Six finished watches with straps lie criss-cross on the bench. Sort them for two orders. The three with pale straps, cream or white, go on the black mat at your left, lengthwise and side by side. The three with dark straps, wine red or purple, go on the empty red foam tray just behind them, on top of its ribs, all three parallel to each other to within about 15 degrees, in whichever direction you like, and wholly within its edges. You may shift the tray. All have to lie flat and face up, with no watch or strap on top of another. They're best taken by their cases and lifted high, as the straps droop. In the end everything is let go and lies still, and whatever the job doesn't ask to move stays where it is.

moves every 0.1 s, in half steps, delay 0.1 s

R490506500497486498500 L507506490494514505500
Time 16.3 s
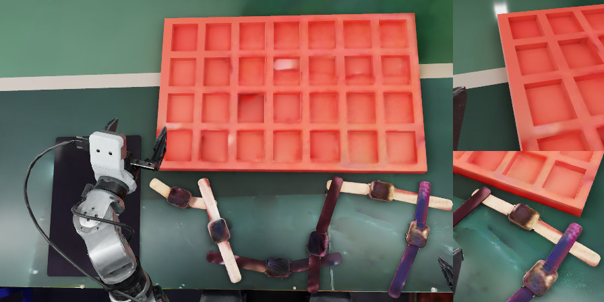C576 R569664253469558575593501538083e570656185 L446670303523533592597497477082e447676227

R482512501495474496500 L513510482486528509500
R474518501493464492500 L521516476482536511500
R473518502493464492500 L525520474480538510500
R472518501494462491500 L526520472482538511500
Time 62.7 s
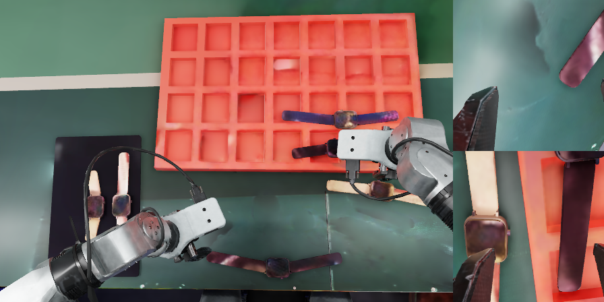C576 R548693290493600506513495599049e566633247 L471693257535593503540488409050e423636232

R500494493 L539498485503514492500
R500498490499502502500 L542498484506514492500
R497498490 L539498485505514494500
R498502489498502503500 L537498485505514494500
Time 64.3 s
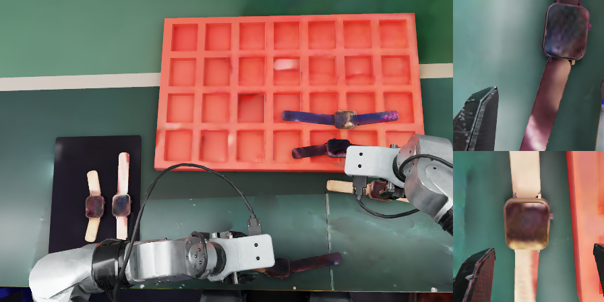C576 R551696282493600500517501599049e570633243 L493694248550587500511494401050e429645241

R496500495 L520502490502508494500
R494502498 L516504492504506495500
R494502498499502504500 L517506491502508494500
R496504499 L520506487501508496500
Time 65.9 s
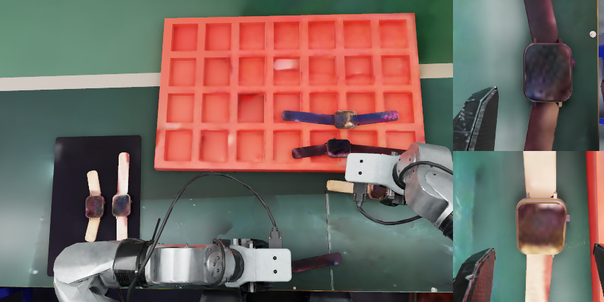C576 R551699279493600499518502598049e571635242 L501698244554584497499497400050e434651244

R494502501 L513502492499504494500e504498505
R494500501 L509500494e504496505
R494500501 L508498493
R493500500 L508498493
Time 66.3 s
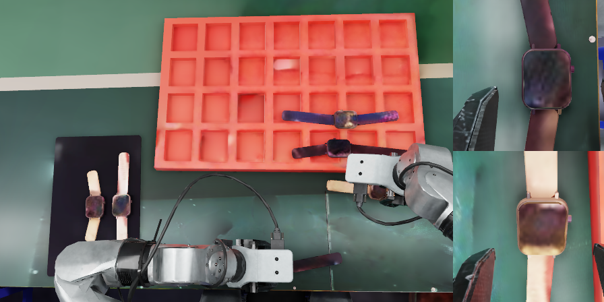C576 R551699279493600499518502598049e571635242 L502698244555583496498497400050e434651244

R494500501 L506498495
R494498501 L504498495
R496498502 L504498495
L502498497
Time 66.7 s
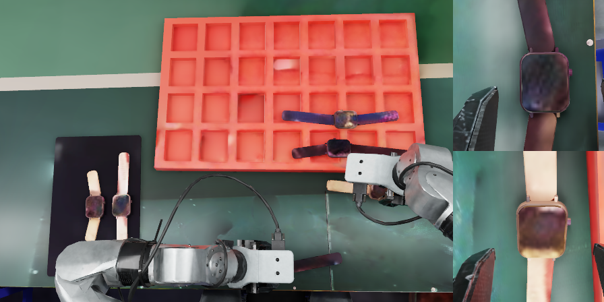C576 R551699279492600500518502598049e571635242 L502698244556583496498496400050e435651244

hold
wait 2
R501508498500500497500 L501510498502500504500
R504516498 L501518498502500507500
R507520498501498496500 L500524500503500510500
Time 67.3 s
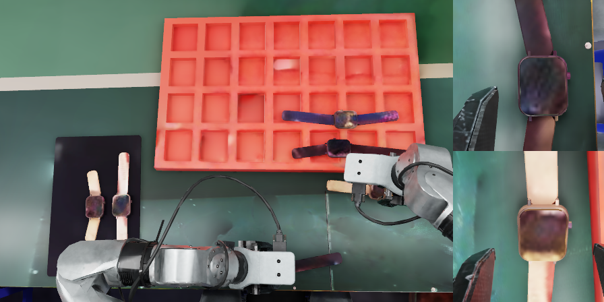C576 R550700279491600499518502598049e571636242 L503699243556583496497497400050e436652244

R510520497504498495500 L495524504502498511500
R508518499504496495500 L498520503503498510500
R507516500504498495500 L496520505502498507500
R504516501 L497518500
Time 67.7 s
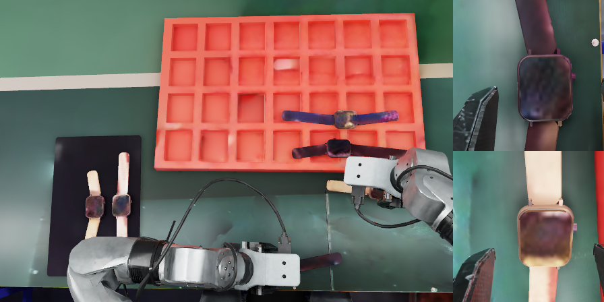C576 R551703279492600500519501598049e571637242 L503702243552585498497499400050e438654245

R506516499 L496516502
R507514500 L500512503
R507512500 L500512503
R506512499 L502514501
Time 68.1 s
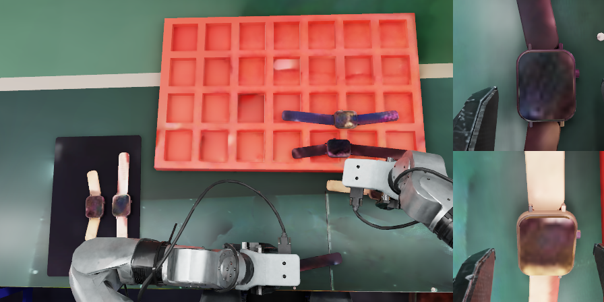C576 R551705279493600501518500598049e571638242 L503704243551586498498499400050e438655245

R507514498 L502514501
R506514499 L502512501
R507514500 L500512503
R507514500 L502512501
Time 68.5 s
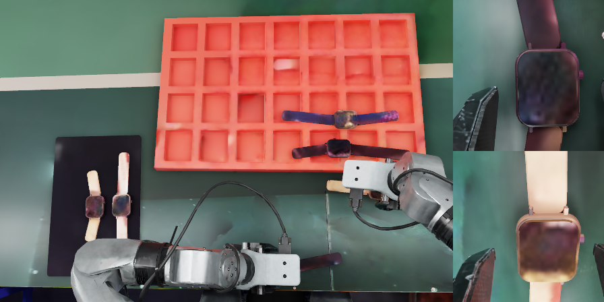C576 R551707279493600501518500598049e570639242 L503706243551586498498499400050e438656245

R508514499 L502512501
R506512499 L502512501
R506512499 L502510501
R506508499 L500506500
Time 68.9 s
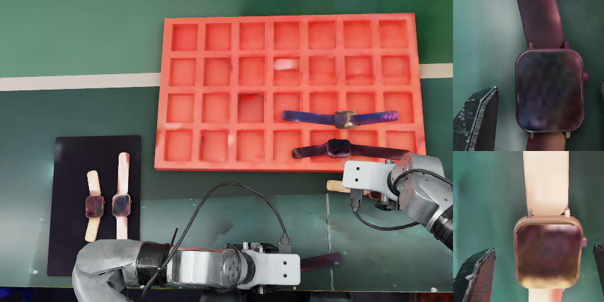C576 R551709279493600501518500598049e570641242 L504708243551586498498499400050e439657244

R506504499
R506502499
R506502499
R506502499
R504502498
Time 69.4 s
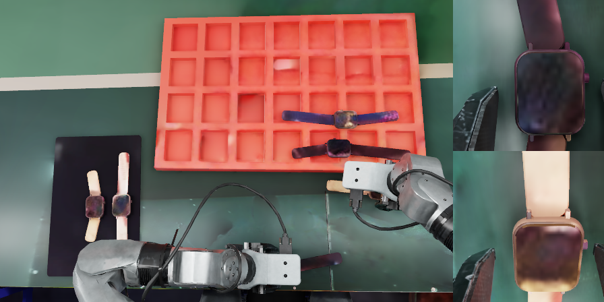C576 R552710279493600501518500598049e570641242 L504709243551586498498499400050e439657244

hold
hold
hold
hold
R500500500498500499460 L500500500500500500460
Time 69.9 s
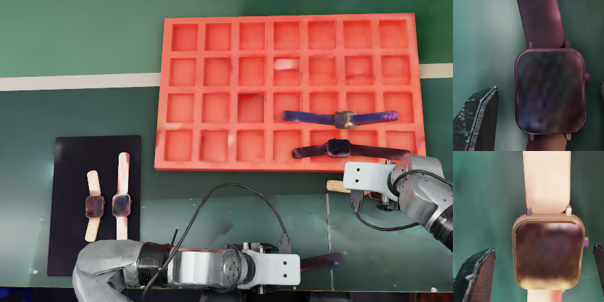C576 R552710279494600501518500598049e570641242 L503709243551586498498499400050e439657244

R500500500498500499460 L500500500500500500460
R500500500500500500464 L500500500500500500463
R498500499499498502466 L500500500500500500466
R498500499499498502466 L500500500500500500466
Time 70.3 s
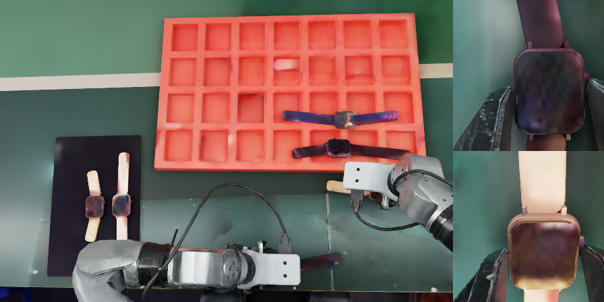C576 R552710279494600501518500598035e570641242 L503709243551586498498499400035e439657244

R500500500500500500466 L500500500500500500466
R498494499 L500488500500500497490
R500486500 L502476501499500494490
R499480502 L503466500498500493490
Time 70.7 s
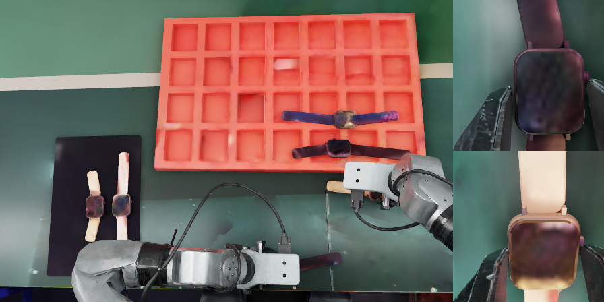C576 R553710278494600501518500598035e570641242 L503708243551586498498499400035e438656244

R498476503 L506460499497502490490
R496476502 L504460498497502490490
R496476502 L503460500497500490490
R495478504 L507462498499500492490
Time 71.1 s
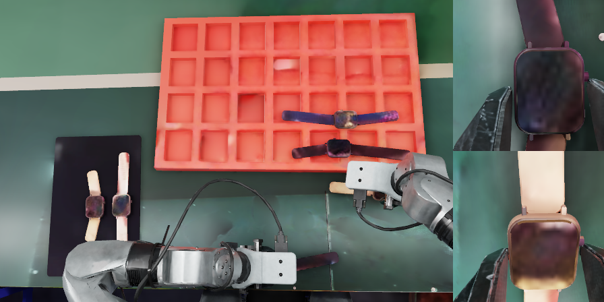C576 R553706278496600501518500598035e571639242 L503703244554584498498498400035e436653244

R494476505 L506462499499500492490
R494474505 L504462501499500492490
R494472505 L502462504498500493490
R494474505 L504460501497502490490
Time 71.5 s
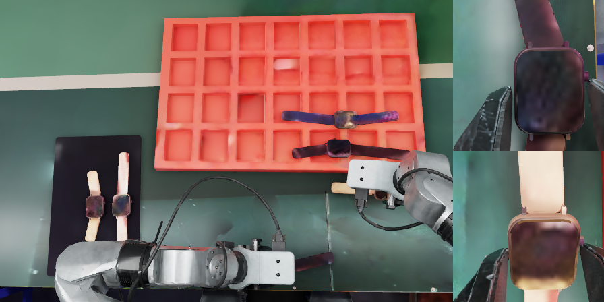C576 R553703278496600500518500598035e571637241 L503697244558582497498498400035e434651244

R494474505 L504460501497502490490
R494474505 L504460501497500490490
R494476505 L504464501497500490490
R494476505505500504490 L501466506499500492490
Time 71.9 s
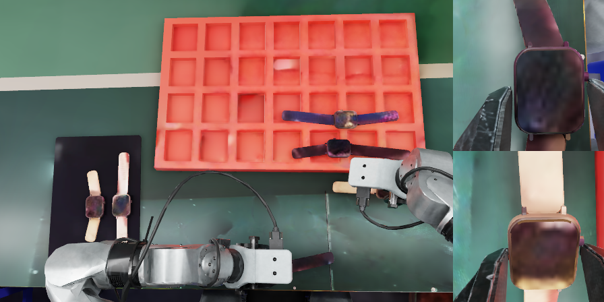C576 R553700278496600500518500598035e572635241 L503691244561579496498497400035e432647243

R495474504 L496466512499500492490
R494472505 L496464515499500492490
R492472507 L495462516500500490490
R494472505 L495462516500500490490
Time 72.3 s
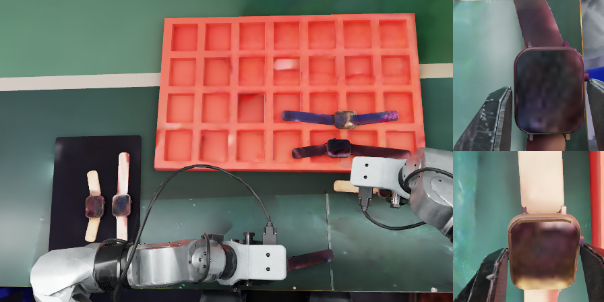C576 R553697278495600502518499598035e573633240 L502686245564577495498496400035e430644241

R496472505 L494464518500500490490
R494476505 L498468516500500493490
R492476504 L493474522502500494490
R493476502 L488480529
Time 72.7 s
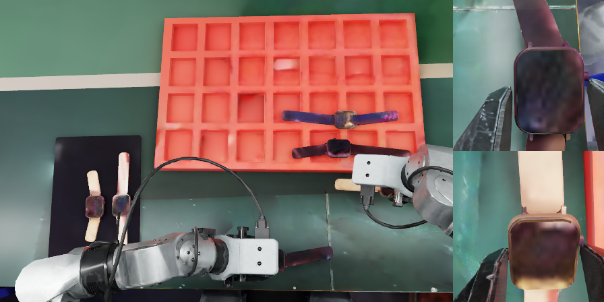C576 R553693278495600501518499598035e573631240 L500682247567574494497494400035e427640239

R495474504 L485482533
R493474502505498504490 L485482536
R492472504 L483482535
R490472503 L482482537504498495490
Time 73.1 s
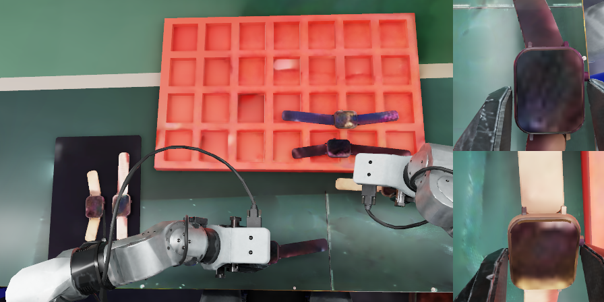C576 R553690278495600502518499598035e573629239 L497679251568573493496494400035e426638237

R492476504 L485484533504498495490
R491480498501500506490 L486486535505498496490
R488484496 L483490535
R485484493500500507490 L481492538
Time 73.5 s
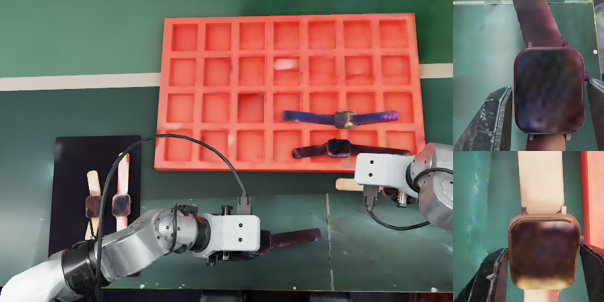C576 R553687277494600502517499599035e574628238 L495678255569572493496494400035e425637235

R483484492501500506490 L480492540504498501490
R483484492501498506490 L480494540
R483484492501498506490 L478494539
R486486495501498506490 L482494534504500501490
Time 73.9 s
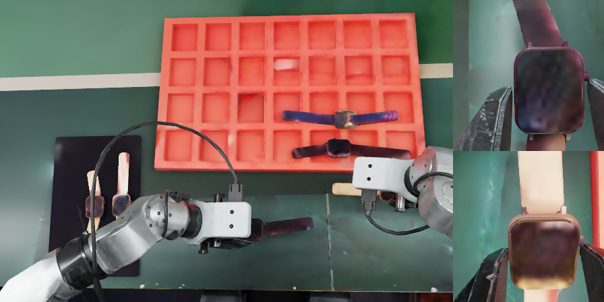C576 R551686275492600501517501599035e574627238 L491678260568573493496495400035e424637235

R485488493 L483494535
R482492494499498504490 L484494538506498502490
R478492493 L484492541
R476494495499498504490 L483492542506498502490
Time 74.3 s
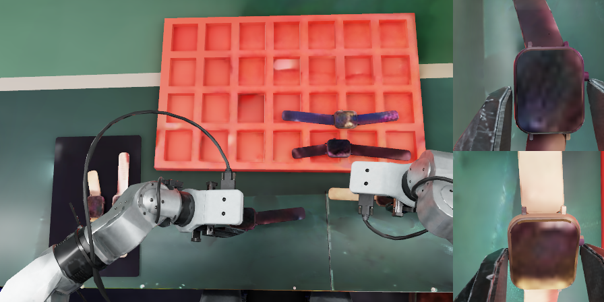C576 R549685273491600499516503599035e575627237 L488678264567574494495495400035e425637236

R475494493 L483492542
R476494495499498504490 L483492542
R479492494 L485492536
R480496497 L488492539506498502490
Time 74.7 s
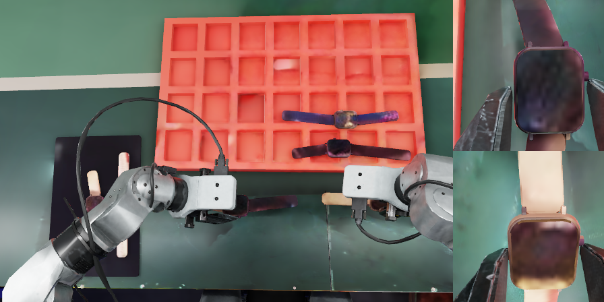C576 R546685271489599497515505599035e574627238 L485678270567574494496496400035e426637237

R481498495500498503490e499514504 L490490540506498502490
R478500496 L492490544506498502490
R480500497502496501490 L489490544506498502490
R481500498 L490490546508498503490
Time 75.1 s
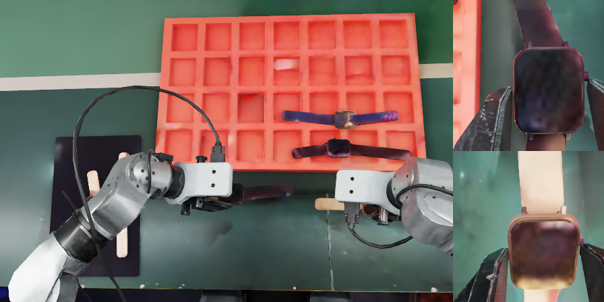C576 R543686269489599495514506599035e574629239 L484678274565576495495497400035e427638239

R481502495502496501490 L489490544506498502490
R484502498 L490490540506496502490
R485508496 L494490541506496502490
R487512498 L498488542508496503490
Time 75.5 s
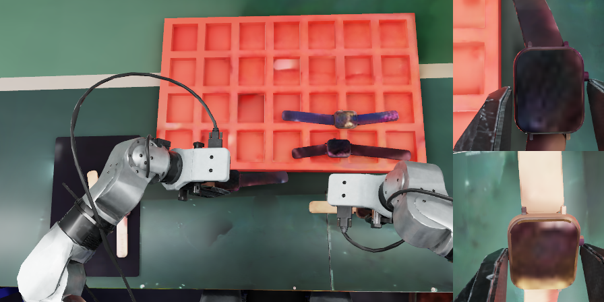C576 R541686269489599496513506599035e573630240 L482679280563577496496498400035e429638242

R488516499 L502488544506498502490
R490516500 L500488546506498505490
R491516498502498501490 L499490547506496505490
R491516498 L498490546506496505490
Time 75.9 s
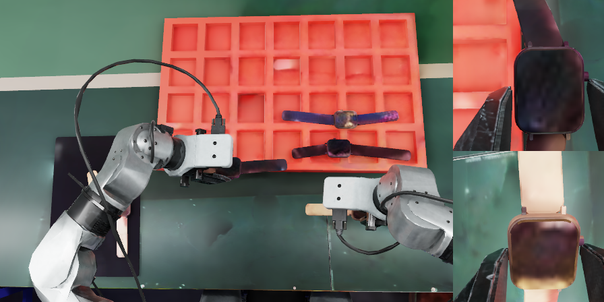C576 R539689268489599495512506599035e572632241 L483679286561579497495500400035e433638246

R491514498501498498490 L498488542506496502490
R494516498 L500494540506496502490
R496518499 L501498538506496502490
R499520502 L503502540508496503490
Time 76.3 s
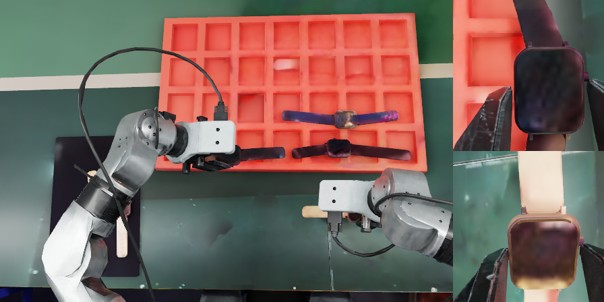C576 R538692267489599495512506599035e571634242 L483680291559581498496501400035e437639249

R499522502501500498490 L501502541506496505490
R500522503 L501502541506498505490
R498522503504500498490 L501502541506498505490
R498516503 L499498534508496503490
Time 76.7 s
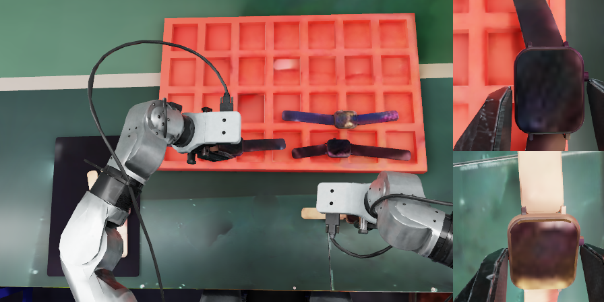C576 R538696267490599495512506599035e571636242 L484683296556583499496502400035e441640252

R499516504 L498504526506496502490
R500516503 L500510520506498502490
R500520503 L502516517
R499520502501498498490 L499522514
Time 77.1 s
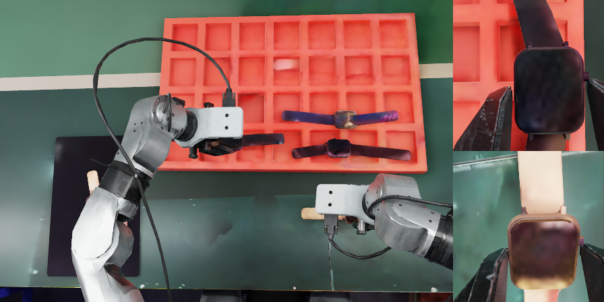C576 R538699267491600496512505599035e571638242 L484686299554584501497503400035e444641254

R498520503 L499522514504496501490
R499520502 L502518514
R499518502 L502516514
R499512502 L500506513
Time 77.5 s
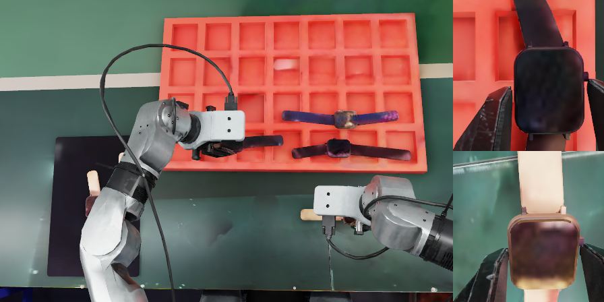C576 R538702267492600496512505599035e570640242 L484692299552585501497503400035e446644254

R498510503503500500490 L499506512
R499510502 L500506510504498501490
R499512502 L501508508
R499512502 L500506510
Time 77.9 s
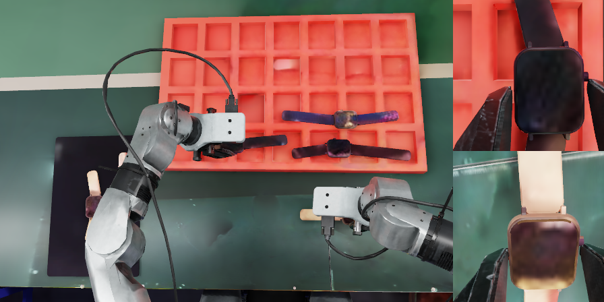C576 R538704267492600497512504599035e570641242 L483696300552586502497504400035e447646254

R499510502 L500506510
R499510502 L502506511
R499508502 L503504510
R499508502 L500502510
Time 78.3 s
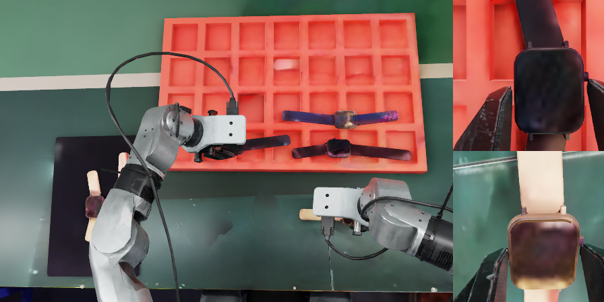C576 R538706267493600497512504599035e569642242 L483698300552586502497504400035e448647254

R497508500 L500502510
R497508500 L501502508
R496508502 L501502508
R497508500503498500490 L500502510
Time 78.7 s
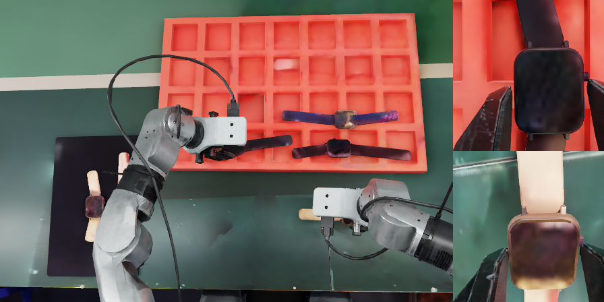C576 R538707267493600497512504599035e569643242 L483700300552586502497504400035e449648254

R497508500 L500502510502498501490
R497508500 L500502510
R497506500 L498502509
R497508500 L501502508
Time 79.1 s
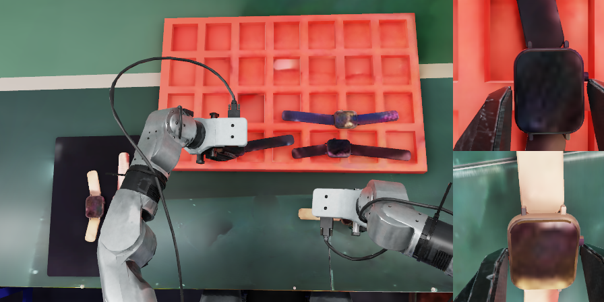C576 R538708267493600498512503599035e569643242 L484702300551586502497504400035e450649255

R497506500 L500502507
R497504500 L500498507
L498494509
L498494509
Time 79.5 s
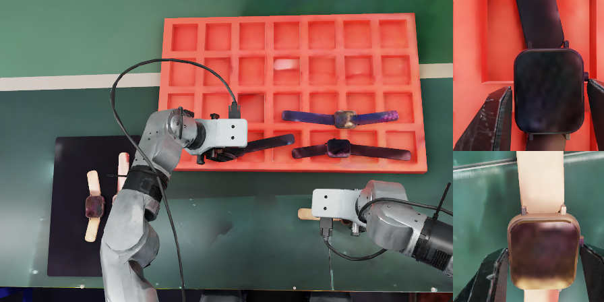C576 R538709267493600498512503599035e569644242 L484703300551586501497504400035e451649255

L498494509
L498494509
L501494508
L500494507
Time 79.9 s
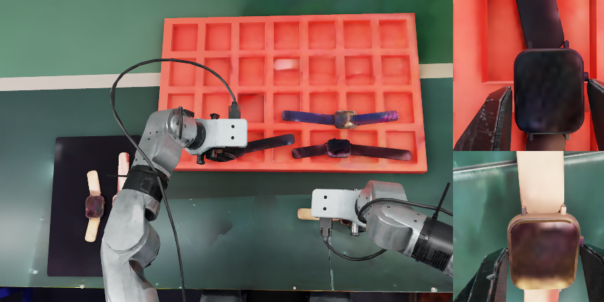C576 R538709267493600498512503599035e569644242 L483703300551586502497504400035e451649255

L499494504
L502494501
L502496501
hold
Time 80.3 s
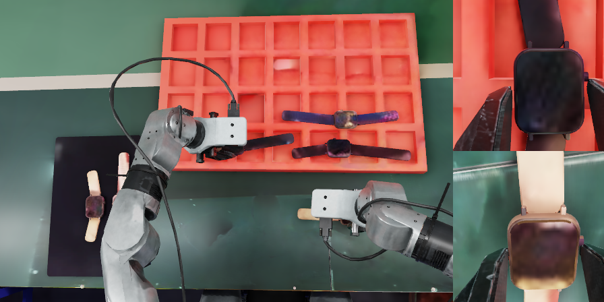C576 R538709267493600498512503599035e569644242 L483703301551586503498504400035e451649255

hold
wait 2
R500500500500500500516 L503498500500500500516
R500500500500500500516 L503500500500500500516
R500500500500500500514 L503500500500500500514
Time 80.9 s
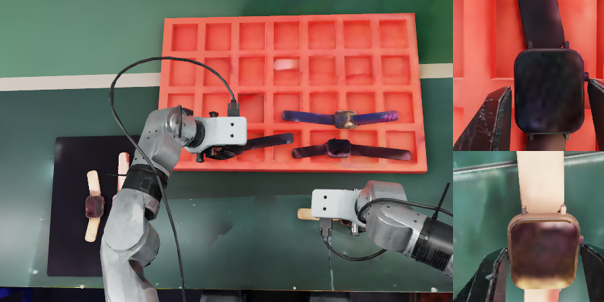C576 R538709267493600498511503599042e569644242 L483702301551586503498505400042e451649255

hold
hold
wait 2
R500488500 L498488499
R500476500 L498476499
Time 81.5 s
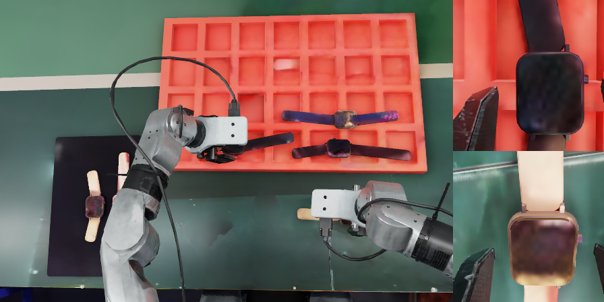C576 R538709267493600498511503599049e569644242 L483702301551586503498505400049e451649255

R500478500 L501478498
R499478502 L507478498
R498478499 L509474494
R500472500 L509468494498502499500
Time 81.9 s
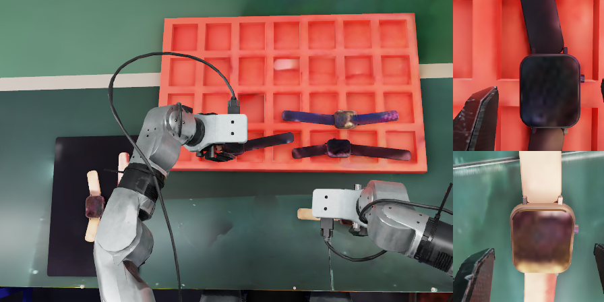C576 R538706267493600499511502599049e569642242 L484699301550586504498505400049e449647255

R498472499 L512466494
R498472499 L512466494497502498500
R500472500 L510464493
R500474500 L512468494497502498500
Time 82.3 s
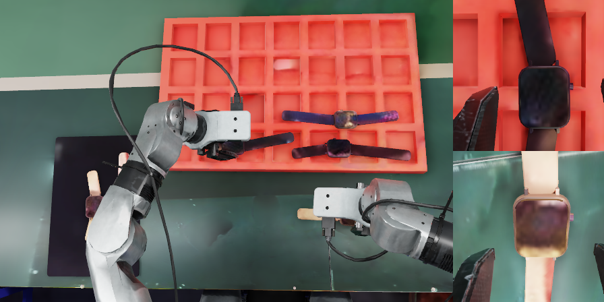C576 R538701267493600499511502599049e570639242 L485693300551586502497504400049e448644255

R501474498 L519476492
R501474496 L526484489497504498500
R504474495 L534488485
R502474494 L532490487497504498500
